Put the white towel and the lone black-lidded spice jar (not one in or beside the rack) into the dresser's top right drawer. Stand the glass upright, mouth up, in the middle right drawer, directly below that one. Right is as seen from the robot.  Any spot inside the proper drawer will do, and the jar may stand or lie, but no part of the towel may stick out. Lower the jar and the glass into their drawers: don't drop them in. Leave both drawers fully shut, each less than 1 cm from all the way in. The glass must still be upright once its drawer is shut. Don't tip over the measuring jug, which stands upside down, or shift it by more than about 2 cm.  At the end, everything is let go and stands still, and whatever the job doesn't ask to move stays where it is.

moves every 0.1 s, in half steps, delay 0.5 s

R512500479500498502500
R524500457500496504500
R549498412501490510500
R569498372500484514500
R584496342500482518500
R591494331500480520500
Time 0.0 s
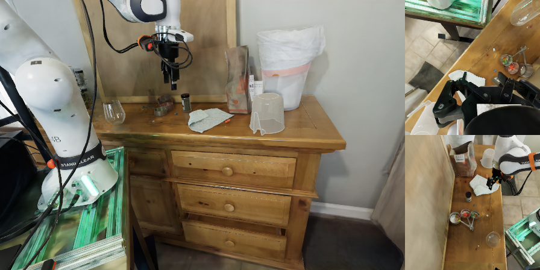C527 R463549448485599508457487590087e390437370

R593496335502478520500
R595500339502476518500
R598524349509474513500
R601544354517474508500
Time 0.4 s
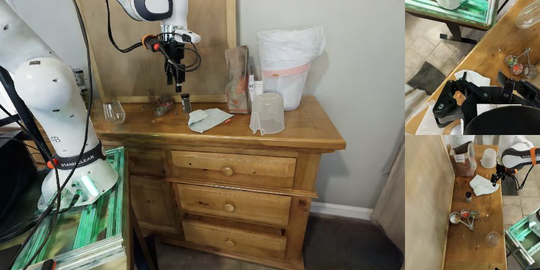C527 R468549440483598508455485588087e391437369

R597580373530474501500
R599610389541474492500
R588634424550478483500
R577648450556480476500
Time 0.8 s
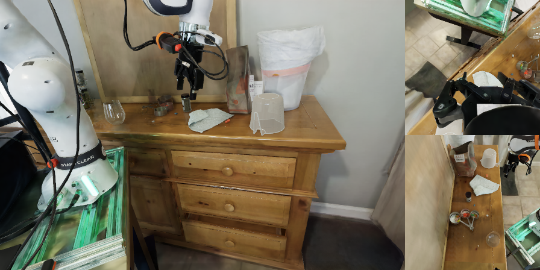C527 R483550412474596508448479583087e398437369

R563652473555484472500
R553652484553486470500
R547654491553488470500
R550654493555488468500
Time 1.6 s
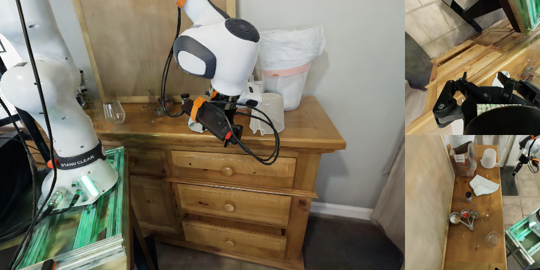C527 R503582390483586547429456555087e431442373

R551596505542492477500
R547568507534494480500
R539536506523496486500
R533512507515498488500
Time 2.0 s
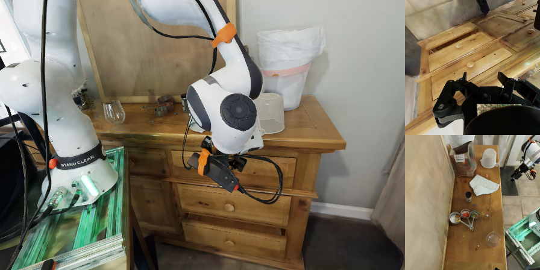C527 R507603389493573568420455540087e453454373

R527496507509500491500
R523488508507500493500
R519486506508502495500
R515488504508502495500
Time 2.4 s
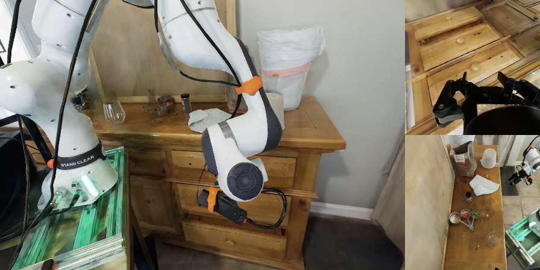C527 R510618389495561579415455529087e469470367

R510490501506502495500
R506494499
hold
hold
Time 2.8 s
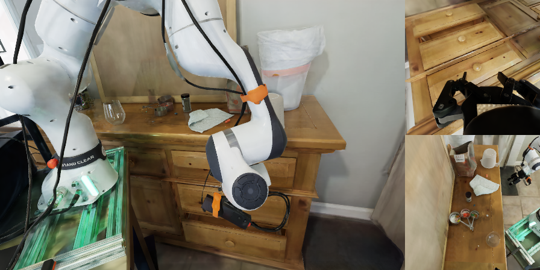C527 R513621390495558581414457526087e471475366

hold
hold
hold
hold
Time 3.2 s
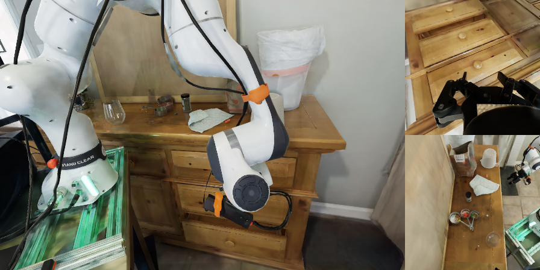C527 R514619390497556583413458526087e471475365

hold
hold
R500514518500500500478
R500526538500500500478
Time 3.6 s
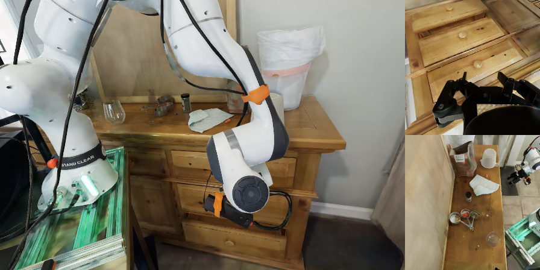C527 R514619390498555583413458526087e471475364

R498552579498500500481
R496576609496498500490
R493592619494496503500
R493596619494496503500
R496586597492496501500
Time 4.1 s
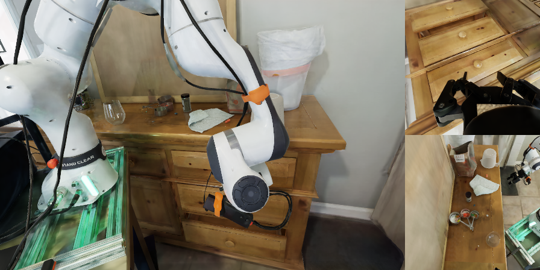C527 R515619391498555584413458526080e472475365

R500576574492498501500
R503560548494500499500
R503548532494500499500
R503536514494500499500
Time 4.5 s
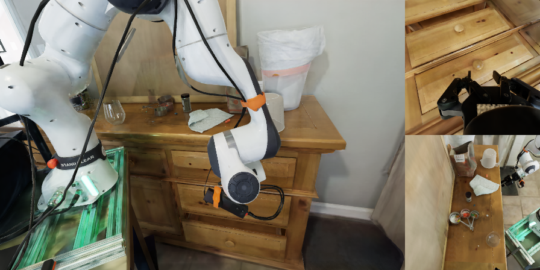C527 R514626407498553585413457525065e474480368

R502526504494500499500
R502520498492498499460
R500516496492498499460
R498516496492498499460
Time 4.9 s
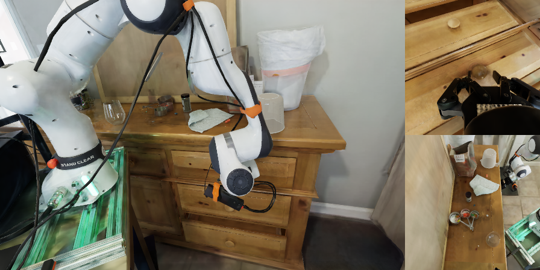C527 R514635420497553585413456524065e478486374

R496516496492498501460
R492514499494498501460
R492514499494498501460
R492514499494498501460
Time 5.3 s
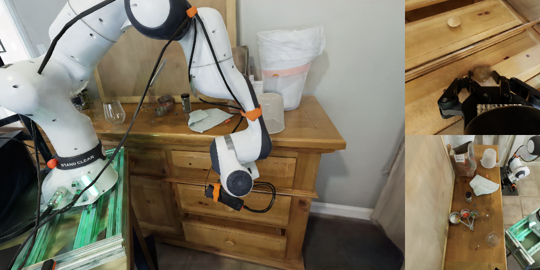C527 R514637421498553585413457525063e479488374

R492514499494498501490
R492514499494498501490
R492514499494498501490
R492514499494498501490
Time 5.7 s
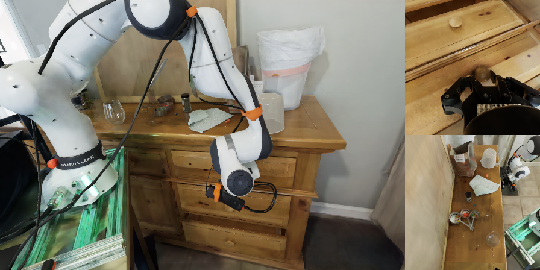C527 R515637421498554584413457525047e479488374

R486514479494498501490
R482514460494498501490
R469512421494498501490
R459512382494498501490
R447510343494498501490
R440510315494498501490
R437508308494498501490
R440508311494498501490
R446506335492498501490
R453506358494498501490
R462506389494498501490
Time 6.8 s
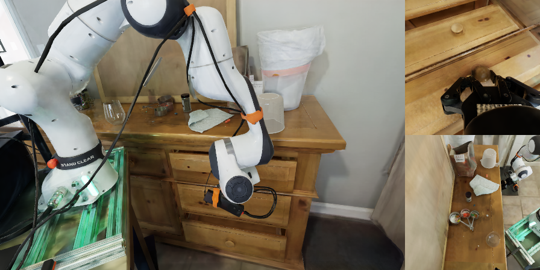C527 R512637413498553585413457525047e479488371

R468506409
R472506423
R472506427
R474506430
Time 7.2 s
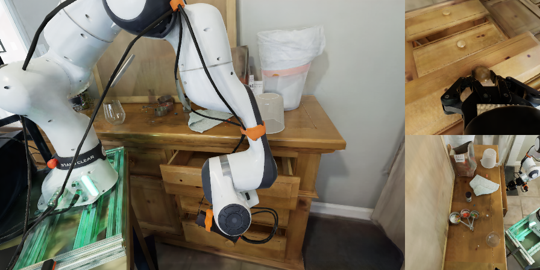C527 R506637391498553584413457525047e478488362

R475506432
R477506440
R478506448
R481506456
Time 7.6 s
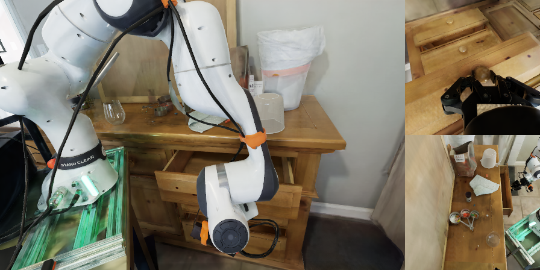C527 R504637382498555584413458526047e477488358

R484506460
R484506462
R484506462
R484506465
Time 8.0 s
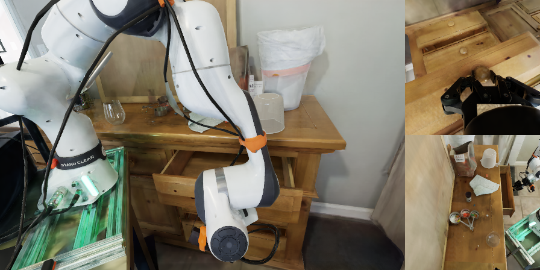C527 R502637378498555584413458526047e477488356

R485506471
R488506477
R490506483
R490506483
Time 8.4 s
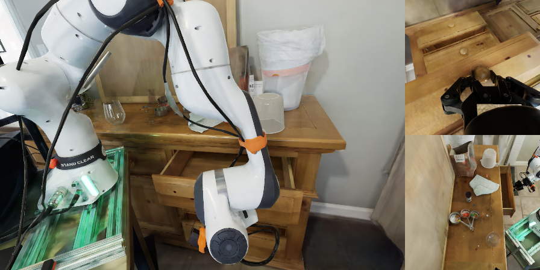C527 R502637377498555584413458526047e476488356

R490506483
R490506483
R490506483
R490506483
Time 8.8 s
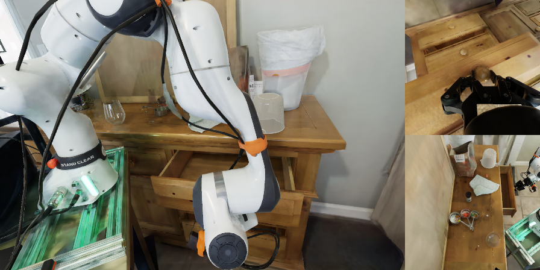C527 R501637375498555584413458526047e476488355

R490506483
R490506483
R490506483
R490506483
R490506483498498500523
R490506483498498500523
R490506483498498500523
R493502491500500502517
R501498508502500502508
R504494518
R506492519
R506492517
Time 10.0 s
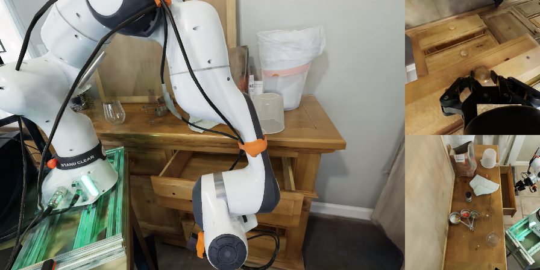C527 R501637374498555583413458526053e476488354

R503494512
R501494506
R500494502
R500496500
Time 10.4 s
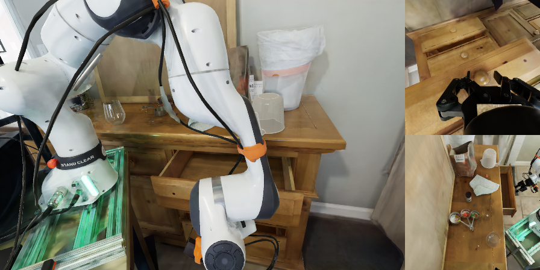C527 R500639371498556583413458526070e476489353

R500480482498500502518
R500466464498500502518
R501434450490500501515
R500404444484500502507
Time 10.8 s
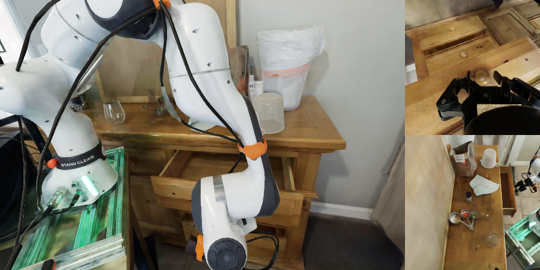C527 R500638373497555583413458525069e476489353

R495374470470498503500
R488352501460496506500
R481342532449494508500
R475338553442494506500
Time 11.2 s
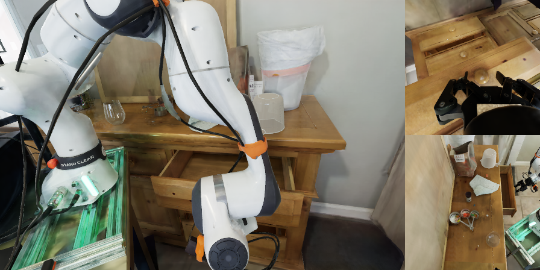C527 R500637371496556583413458525084e475487354

R471338565442496504500
R467338570444498502500
R468344578446502500500
R473350583449506495500
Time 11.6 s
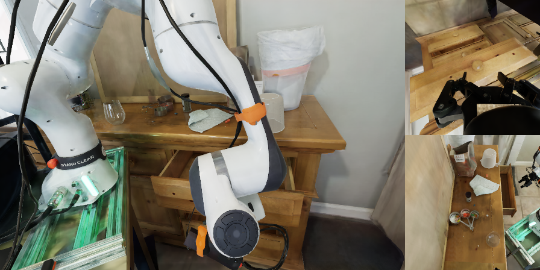C527 R501623364493566575414459529087e468473358

R478362597455510493500
R483372608459512488500
R491384624462516486500
R497392637464518484500
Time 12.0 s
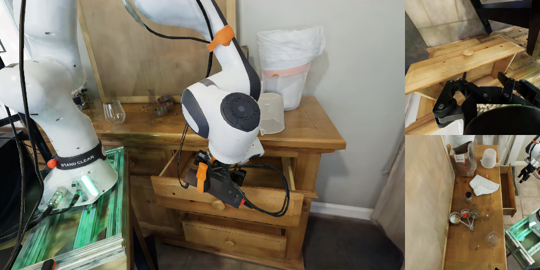C527 R501601373485584552414463535087e448451372

R502406649466520484500
R508418654468520483500
R515452657470522485500
R525482662475524489500
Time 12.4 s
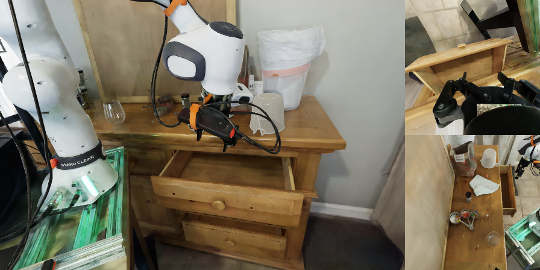C527 R500584386485594531414472543087e424439373

R532526649481524494500
R539562639486524500500
R542584612492520501500
R544594594496518502500
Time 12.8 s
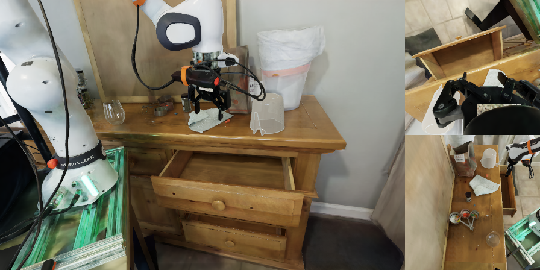C527 R500567411495599512417489555087e410437374

R538580570498514502500
R530564553500510502500
R522538536
R517520524
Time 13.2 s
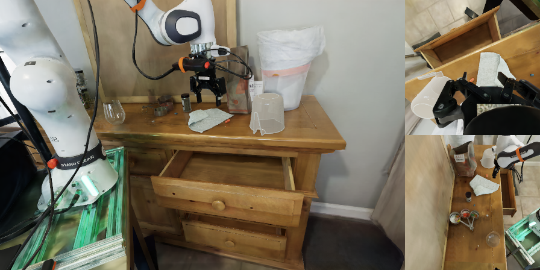C527 R502567432501600502424500565087e415438380

R512508517
R507504513
R505504512
R503506512
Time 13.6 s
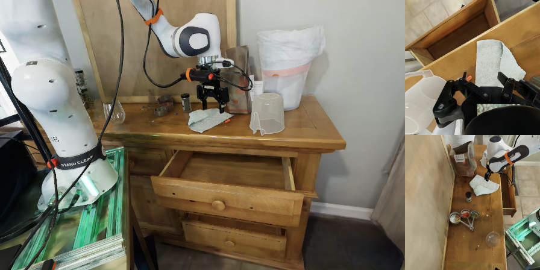C527 R505577441499600500428500570087e427441388

R503506510
R503506508
R503506506
R502504502
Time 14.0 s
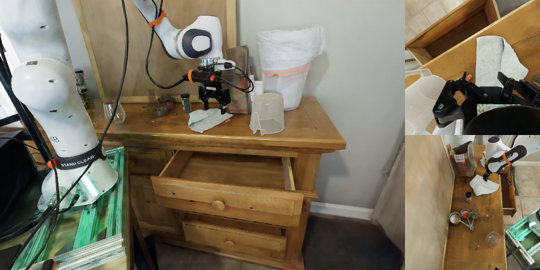C527 R507578442499600500429499570087e429442389

hold
hold
hold
hold
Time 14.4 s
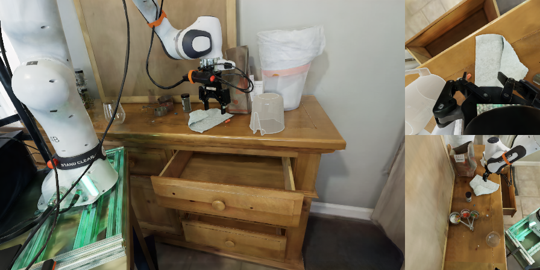C527 R507579443500600500429499570087e430443390

R497512492500500500463
R492528485500502500463
R492542485500502500466
R492554483500502500475
R494552485498502500484
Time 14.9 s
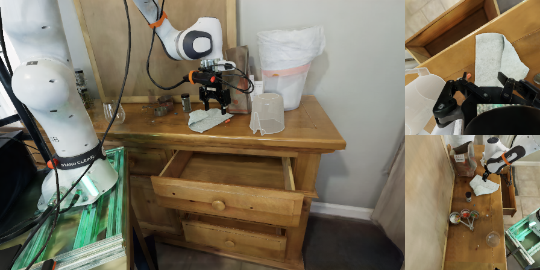C527 R507580444500600500429499570087e430443390

R496546484498500500493
R499530486
R499516488
R501506490500502498460
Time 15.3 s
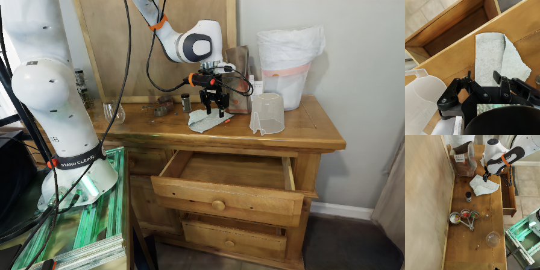C527 R507583444500600501429499570062e432444391

R501504490500502498460
R499504488500502500460
R495508488500500502461
R489508493500500502470
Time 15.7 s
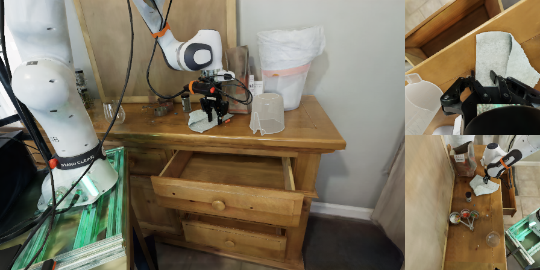C527 R506589443499600500429500570050e435445393

R484508498500498502479
R482510500500498502488
R482508502500498502491
R484508502498498504491
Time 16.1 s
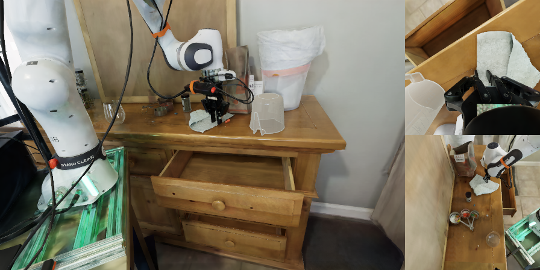C527 R508588442501600500430500571026e435445392

R484506502498498504491
R484506502
R484506502
R484506502
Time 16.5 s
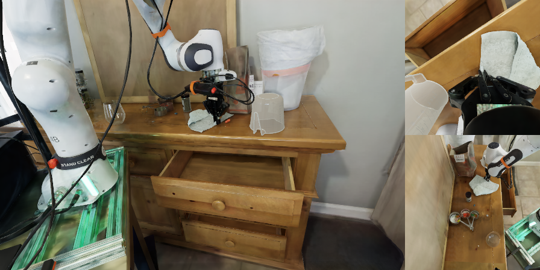C527 R508588442501600501430501572009e435445392

R484506502
R484486502
R484468502
R482430504498502504491
R481392506498506504491
R479354514500522502491
R478328524502538502491
R470316537502560502491
R462314544502576502491
R459326549502580502491
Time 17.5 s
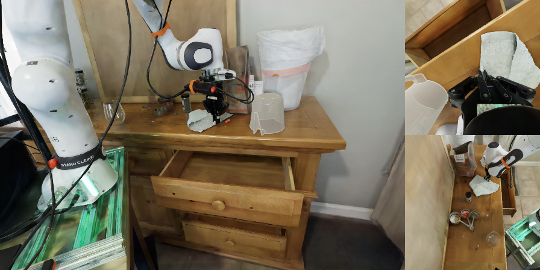C527 R508588441501600500430500571009e435445392

R459338547504580502491
R462362540504570504491
R468382536502562504491
R473408527503546506491
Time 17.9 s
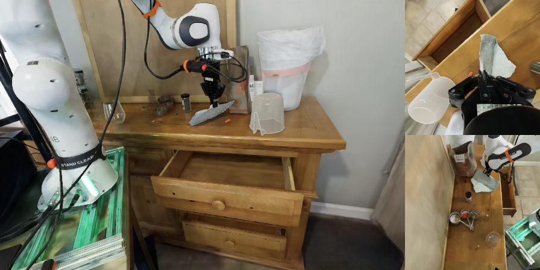C527 R506567444501600499446501584009e422440386

R476428525503534506491
R480450520503522506491
R484464516503512506491
R483472514503506506491
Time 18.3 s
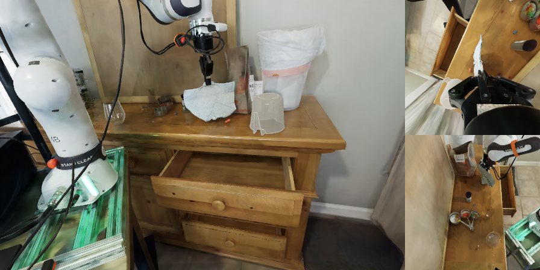C527 R502548449503600499478501597009e413437382

R485474512503502506491
R485474512503502506491
R485474512503502506491
R487476509
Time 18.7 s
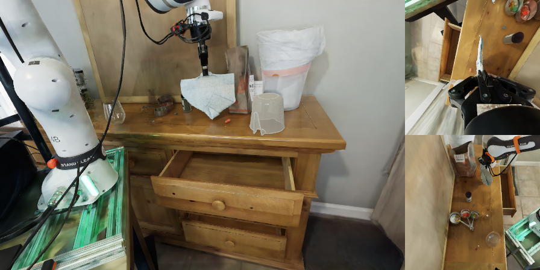C527 R501539451503600499497501600009e409437380

R491482507
R496490502
hold
hold
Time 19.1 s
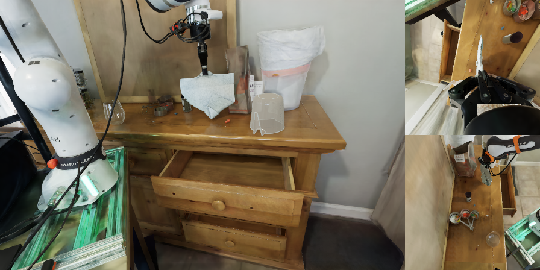C527 R500538452502600499500501600009e409437380

R502504498
R502504498
R502504498
R502504498
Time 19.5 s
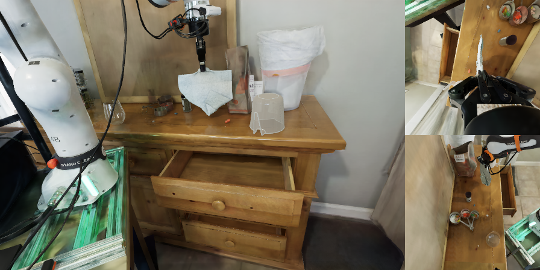C527 R498535453501600500500500600009e408437380

R502504498
R502504498
R502504498
R502504498
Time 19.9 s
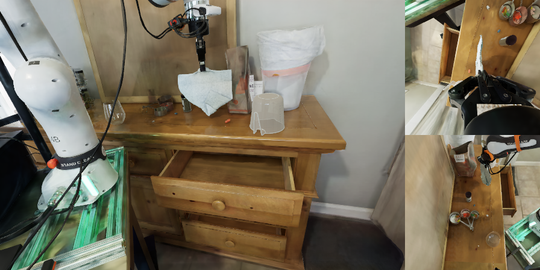C527 R498535453501600500500500600009e408437380

hold
hold
hold
hold
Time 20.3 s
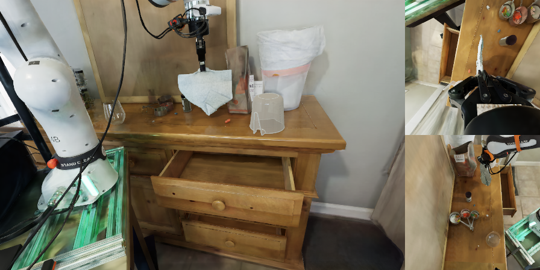C527 R498535453501600500500500600009e408437380

hold
hold
hold
hold
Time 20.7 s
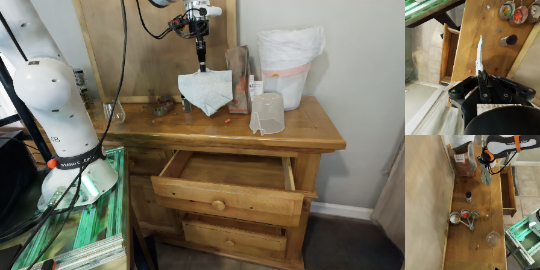C527 R499535453500600500500500600009e409437380

hold
hold
hold
hold
